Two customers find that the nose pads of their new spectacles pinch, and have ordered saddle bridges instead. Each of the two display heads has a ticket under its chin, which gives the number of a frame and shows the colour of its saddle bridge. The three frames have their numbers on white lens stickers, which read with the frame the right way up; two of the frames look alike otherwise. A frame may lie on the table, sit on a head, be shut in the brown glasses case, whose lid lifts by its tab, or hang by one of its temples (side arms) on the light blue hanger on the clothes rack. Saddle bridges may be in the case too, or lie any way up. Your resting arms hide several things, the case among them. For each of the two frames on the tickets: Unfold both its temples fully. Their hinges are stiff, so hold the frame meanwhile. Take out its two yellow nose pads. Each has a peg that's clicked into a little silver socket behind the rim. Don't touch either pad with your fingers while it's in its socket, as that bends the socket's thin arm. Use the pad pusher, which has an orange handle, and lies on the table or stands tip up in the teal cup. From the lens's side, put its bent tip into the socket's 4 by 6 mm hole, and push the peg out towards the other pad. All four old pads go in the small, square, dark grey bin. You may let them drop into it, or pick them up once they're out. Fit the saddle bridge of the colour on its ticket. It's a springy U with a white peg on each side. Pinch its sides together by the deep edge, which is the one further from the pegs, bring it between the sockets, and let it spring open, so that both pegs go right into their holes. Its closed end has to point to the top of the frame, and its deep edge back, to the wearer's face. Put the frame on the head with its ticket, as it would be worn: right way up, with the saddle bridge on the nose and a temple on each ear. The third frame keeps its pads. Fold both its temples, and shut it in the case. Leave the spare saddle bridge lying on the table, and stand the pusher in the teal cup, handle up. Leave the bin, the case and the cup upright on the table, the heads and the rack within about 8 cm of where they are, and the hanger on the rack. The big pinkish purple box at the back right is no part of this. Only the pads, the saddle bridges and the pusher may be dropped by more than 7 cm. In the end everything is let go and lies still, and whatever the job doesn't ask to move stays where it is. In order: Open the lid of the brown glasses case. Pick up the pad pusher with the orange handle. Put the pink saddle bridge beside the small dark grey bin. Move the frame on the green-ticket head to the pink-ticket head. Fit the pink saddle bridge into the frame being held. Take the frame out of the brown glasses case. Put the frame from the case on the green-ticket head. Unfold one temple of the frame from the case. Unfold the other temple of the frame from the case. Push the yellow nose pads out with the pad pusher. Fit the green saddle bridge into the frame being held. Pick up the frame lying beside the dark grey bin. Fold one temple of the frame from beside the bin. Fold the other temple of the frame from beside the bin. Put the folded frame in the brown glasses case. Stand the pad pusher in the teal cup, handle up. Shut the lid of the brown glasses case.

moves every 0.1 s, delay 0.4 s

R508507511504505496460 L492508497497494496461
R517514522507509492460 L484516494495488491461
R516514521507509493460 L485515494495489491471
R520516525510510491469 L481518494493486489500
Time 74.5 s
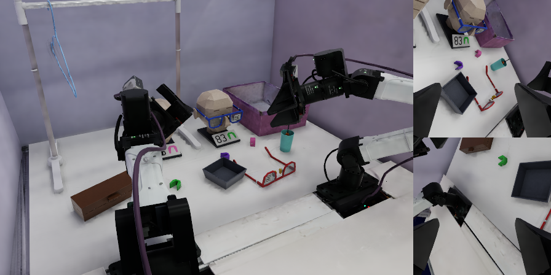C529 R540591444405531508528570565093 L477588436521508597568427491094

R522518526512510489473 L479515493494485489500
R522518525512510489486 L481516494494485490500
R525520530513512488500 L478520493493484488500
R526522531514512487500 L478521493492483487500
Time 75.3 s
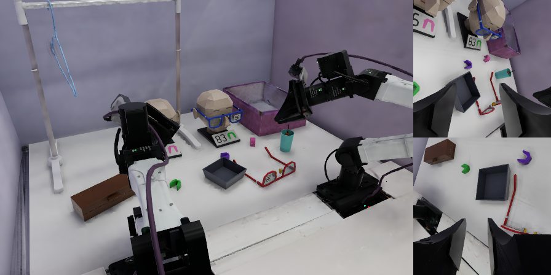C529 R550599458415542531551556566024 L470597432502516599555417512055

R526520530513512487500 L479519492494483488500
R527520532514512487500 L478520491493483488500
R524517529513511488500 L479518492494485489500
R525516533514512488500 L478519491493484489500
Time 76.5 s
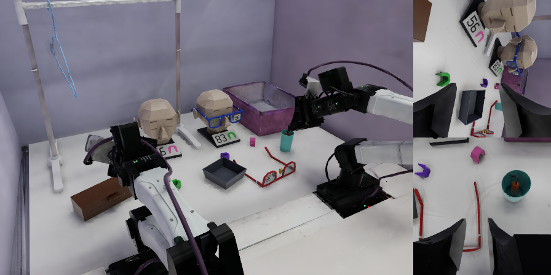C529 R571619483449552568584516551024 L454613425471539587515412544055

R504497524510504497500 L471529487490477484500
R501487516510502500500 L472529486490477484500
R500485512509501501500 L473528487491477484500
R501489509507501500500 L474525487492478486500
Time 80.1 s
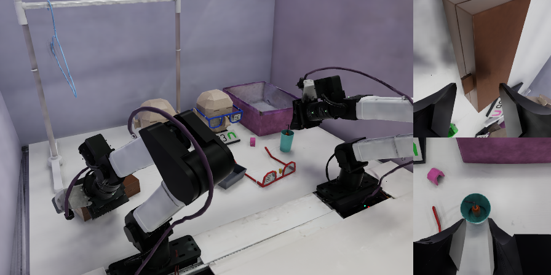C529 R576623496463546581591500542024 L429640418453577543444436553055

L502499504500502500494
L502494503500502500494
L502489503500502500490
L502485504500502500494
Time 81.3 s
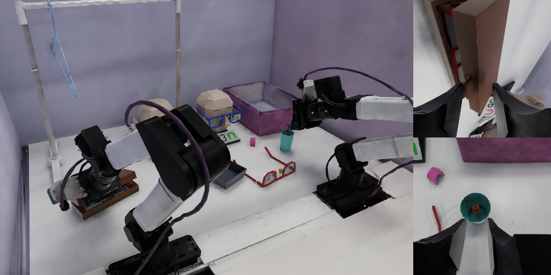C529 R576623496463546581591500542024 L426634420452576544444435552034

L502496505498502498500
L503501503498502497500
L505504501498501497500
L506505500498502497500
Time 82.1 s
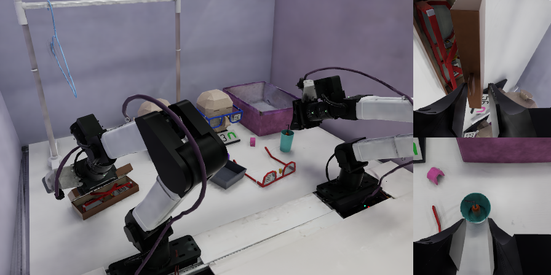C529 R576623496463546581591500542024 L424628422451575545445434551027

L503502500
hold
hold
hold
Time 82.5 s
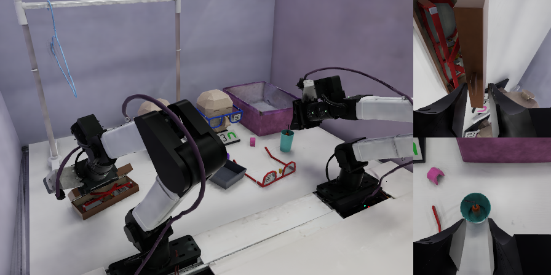C529 R576623496463546581591500542024 L425629422453576544445436553027

hold
L498500502501500501500
L496501504502501502500
L496501505
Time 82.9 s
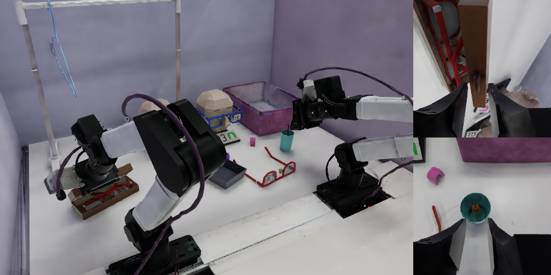C529 R576623496463546581591500542024 L425629422454577544444436553027

L495500505502501502500
L496499504
L497499503
L498498502
L498498502
L498498502502500502479
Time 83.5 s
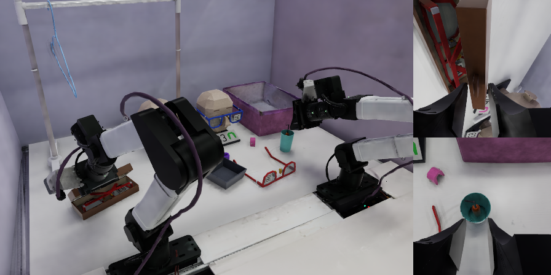C529 R576623496463546581591500542024 L425630423454577544444436553027

L498498502502500502479
L499500501501500501486
hold
hold
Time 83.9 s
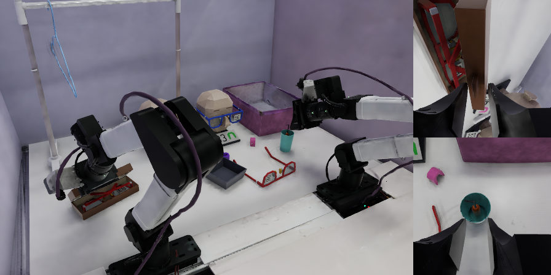C529 R576623496463546581591500542024 L424630423453577544445436553020

hold
L499499500500500500506
L499498500
L498497501497500498500
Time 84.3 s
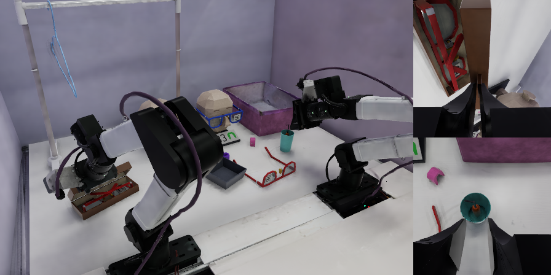C529 R576623496463546581591500542024 L424630423453576544445435553005

L497495502496500496500
L495494504493500493500
L495493505490500490500
L495493505489500489500
L496493504488500488500
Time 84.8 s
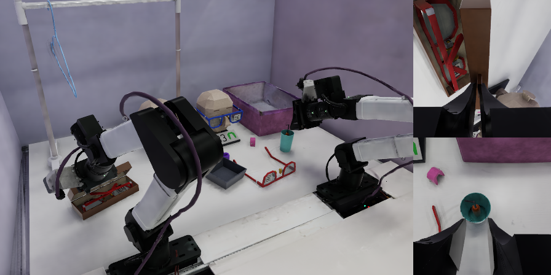C529 R576623496463546581591500542024 L424629424453577544445436553005

L497493503488500488500
L498493503488500488500
L498494503488500488500
L499494502488499488500
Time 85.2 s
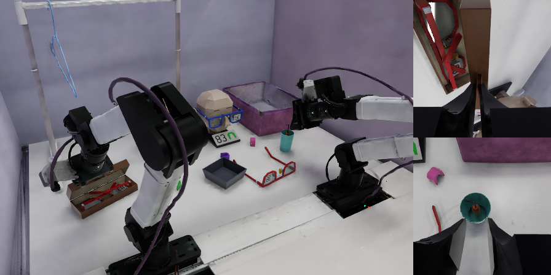C529 R576623496463546581591500542024 L421628426461584537440446559005

L499494502487499488500
L500494502487499487500
L500495501487499487500
L501495500487499487500
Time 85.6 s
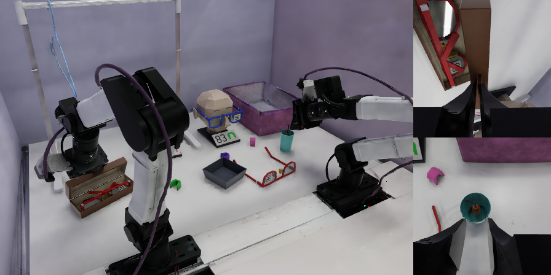C529 R576623496463546581591500542024 L419627428470591529435458564005

L502496499486499486500
L503496498486499486500
L503497498486499486500
L505497496486499486500
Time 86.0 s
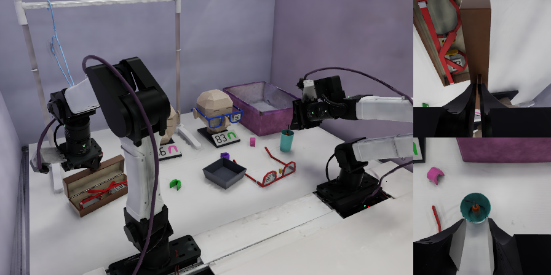C529 R576623496463546581591500542024 L416626431479596520432471567005

L508497493488499488500
L509497493487499488500
L509497493487499487500
L509497493487499488500
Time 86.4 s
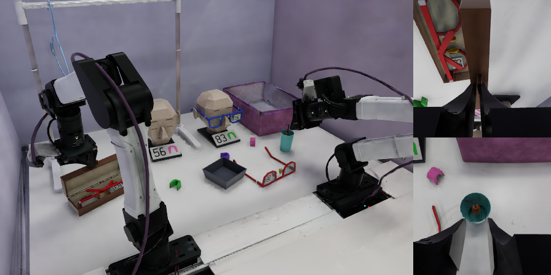C529 R576623496463546581591500542024 L413626434488599511430484569005

L511498490490499490500
L513496488492499493500
L514496488493499494500
L513496488493499494500
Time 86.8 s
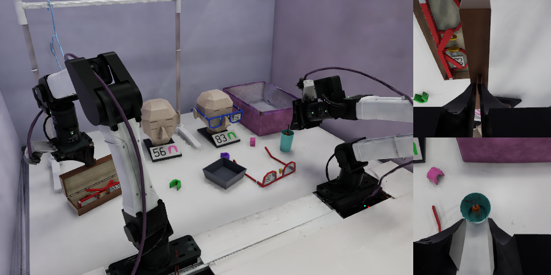C529 R576623496463546581591500542024 L411626436495600504429494570005

L513496488493499494500
L512497488494499494500
L511499489494499495500
L510500490495499496500
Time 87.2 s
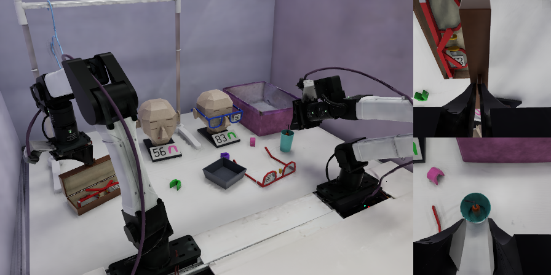C529 R576623496463546581591500542024 L411626436496600503429496570005

L508501492496499496500
L505501494497499498500
L502501497
hold
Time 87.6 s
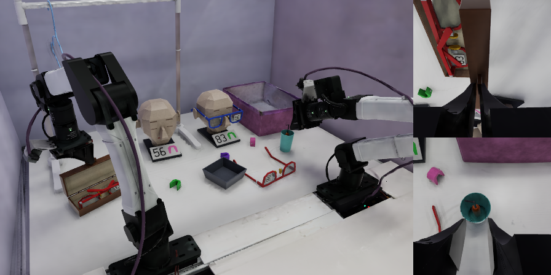C529 R576623496463546581591500542024 L413625435499600500429500570005

hold
hold
hold
L499500500500501500521
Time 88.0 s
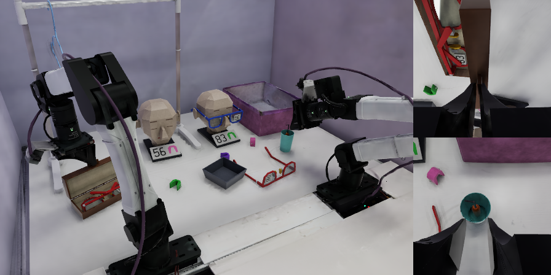C529 R576623496463546581591500542024 L414625433502600497428503569005

L499500500500501500521
L499500500500501500517
hold
hold
hold
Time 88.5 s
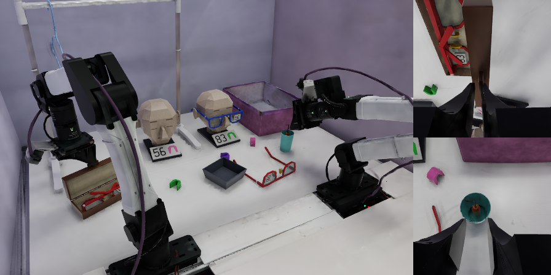C529 R576623496463546581591500542024 L414625433502600497428504569024

hold
R498502502499501500500
R496504504
R495505507499503501500
R493503509500503502500
R492499511502503503500
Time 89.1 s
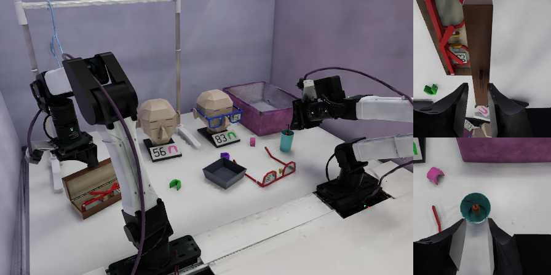C529 R576624496463546581591500542024 L414625433502600497428504569025

R493498512503502503500
R493497512504502503500
R494496512504502503500
R495496510504502503500
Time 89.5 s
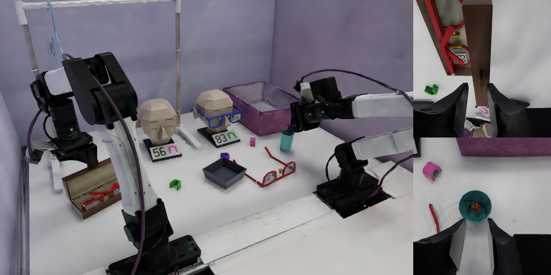C529 R575627497465551579591500541024 L414625433502600497429504570025

R495497509504501503500
R496498510504501503500
R496498508503501502500
R498499506502501502500
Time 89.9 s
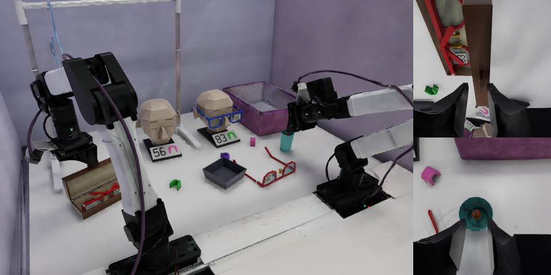C529 R574628499465550579591500540024 L414625433502600497429504570025

R498498503
R500496503503501502500
R499496502502501502500
R499497502502501502500
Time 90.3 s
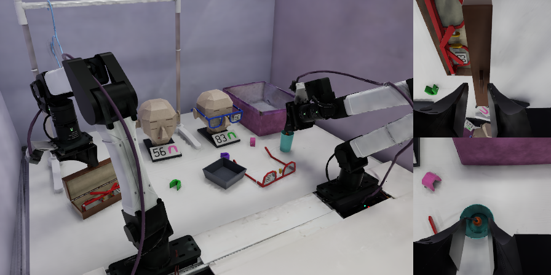C529 R573629501465549579591500540024 L414625433502600497429504570025

R500498501
hold
hold
R501503499
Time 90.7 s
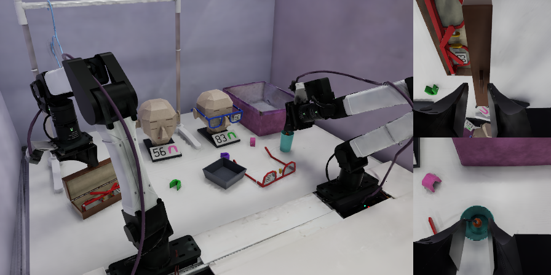C529 R573628501464548580591500540024 L414625433502600497429504570025

R501504499
R502504499
R502504499
R502502499
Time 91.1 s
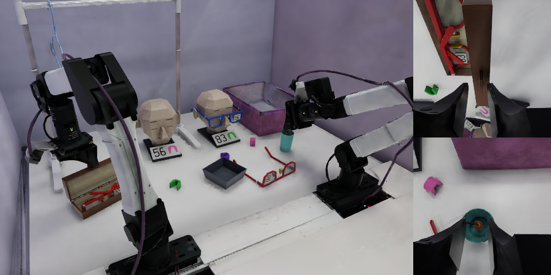C529 R572627502464547581592501540024 L414625433502600497429504570025

hold
hold
hold
R500501500500500499476
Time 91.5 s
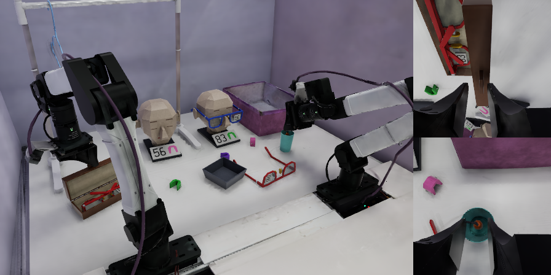C529 R573628502464547581592501540024 L414625433502600497429504570025

R500501500500500500476
R500501500500500500484
R500500500500500500488
R500500500500500500488
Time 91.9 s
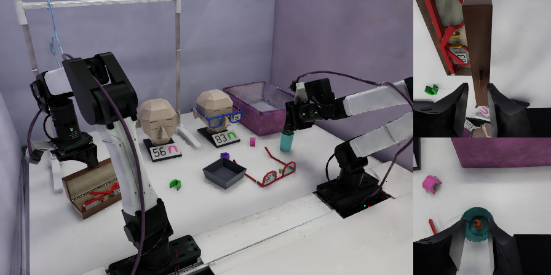C529 R573628502465547581592501540016 L414625433502600497429504570025

R500500500500500500488
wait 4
R500487500
R499473500
R500460500
R499449501
R498450499498499500490 L501486501501500500500
R498457495495498500490 L503472501502501500500
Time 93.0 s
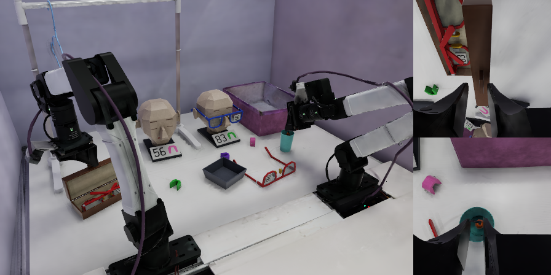C529 R573628501465548580592501539013 L414625433502600497429504570025

R487469490489494503490 L513466501509505500500
R475479486485490508490 L526466498514509499500
R464490483480486511490 L539472496519513498500
R459497481478483514490 L544473498523516499500
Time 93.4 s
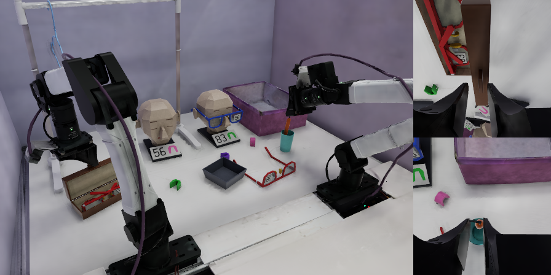C529 R572610503464543583592502539013 L413622434501600498429502570025

R456495479478482516490 L543477502526517499507
R454490478479482518490 L540480506528518499507
R454486479480482518490 L539482508528519499505
R453483479481482519490 L539482509529520500500
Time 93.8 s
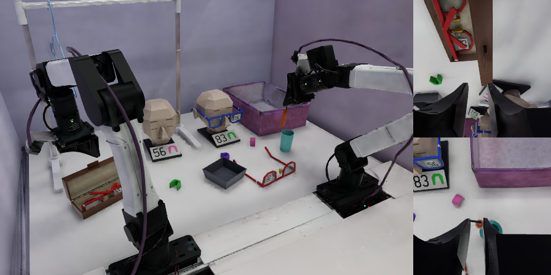C529 R565605502455551574588514545013 L420614432500600510434493575025

R452482479481481519490 L540480510530520500500
R452482478480481520490 L540480510530520500500
R450480477481480520490 L540479510531520500500
R450477478482480521490 L540479509531520500500
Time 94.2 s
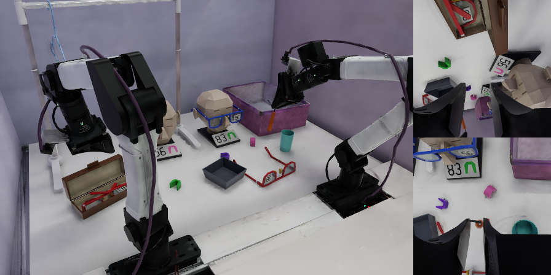C529 R554605498439556556579535551013 L431610432504595531446476580031

R449474478483480522490 L541479509531520500500
R450473480483480522490 L541477510531520500500
R450472480483480522490 L540478514532520500500
R451471480483480522490 L540479517532521500500
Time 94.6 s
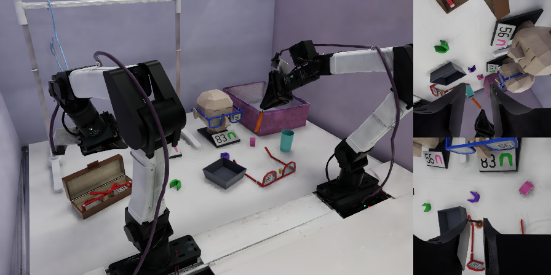C529 R542605494425556536566556551013 L441606433510585552458456580031

R452469479484480523490 L540482522532521500500
R453469479484480523490 L538482525532521501500
R454468479484480523490 L537481527533521501500
R454467480484480523490 L536479527534520500500
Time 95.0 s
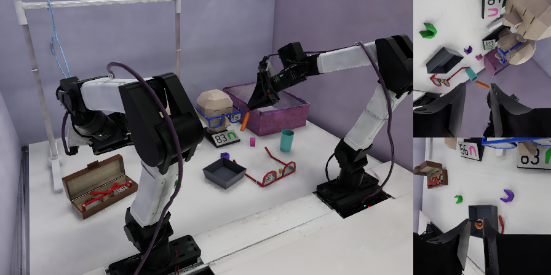C529 R529603490413547516549574546013 L450603435518571568469438572031

R455466480484480523490 L535477526534520500500
R456465480484480523490 L535476525534519500500
R458465480484480523490 L535476524534520500500
R459465480485480523490 L535478523534520500500
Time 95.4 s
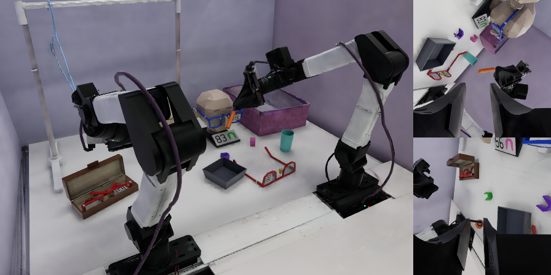C529 R517600486406533497530588536013 L460603442530554579481423560031

R461465480485480522490 L535479521533520500500
R462464480486480522490 L535477519534520501500
R475467483491484518490 L535474516534519502500
R488470486496489513490 L533475512533518502500
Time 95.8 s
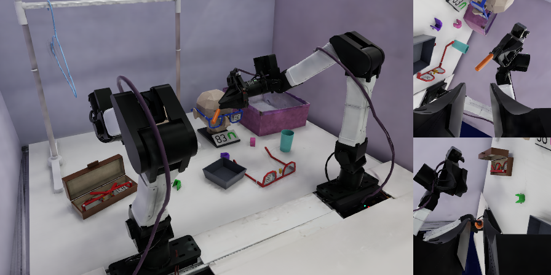C529 R504597483403514481510597521013 L469601451543533584488410542031

R499474489500493508490 L528476506529515502500
R501478492502495506490 L524479502523512502500
R500484493502495504490 L521481499519510502500
R499487493502496503490 L519483498515508502500
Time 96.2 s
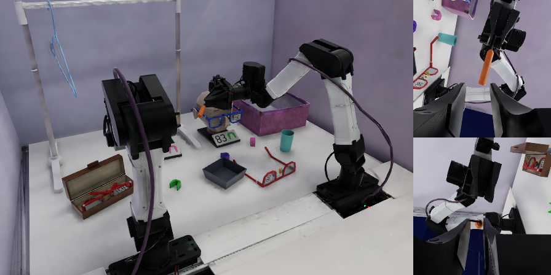C529 R494594480405496468494600506013 L477599460555513582492403521031

R499490494502497502490 L517486498513507502500
R499494495502498501490 L515487499511506502500
R499497496 L513486501511506502500
R500497498 L512486502510505502500
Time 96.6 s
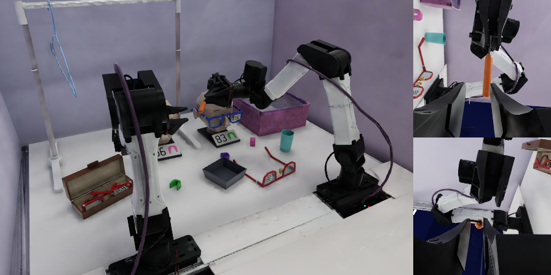C529 R495590479406492466489599507013 L482597463561502579493401508031

R500498500 L511487502510505502500
L509489499508504502500
L508490497507503502500
L506490496507503502500
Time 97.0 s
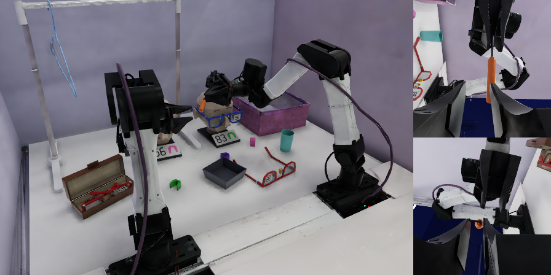C529 R494589478407491464488599507013 L485596464564499577493400504031

L506490496507503502500
L505491496506503501500
L505491496506503501500
L505492496505503501500
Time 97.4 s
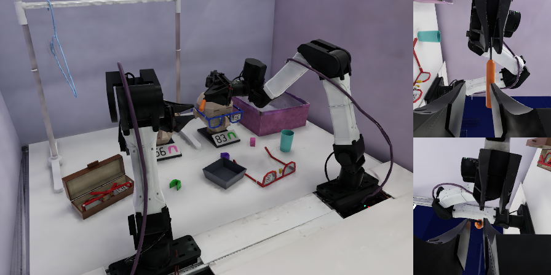C529 R494588478407492464488599507013 L486596465565497576494400502031

L504495497504502501500
L502497498
hold
hold
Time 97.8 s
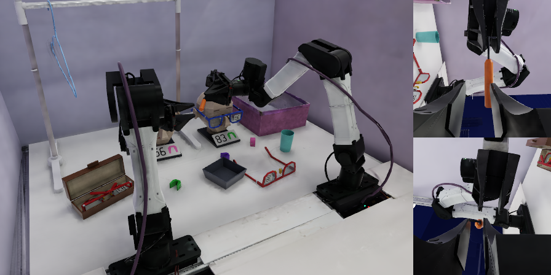C529 R494588478407492464488599508013 L486594465566495575494400498031

hold
hold
hold
L502498502498500500500
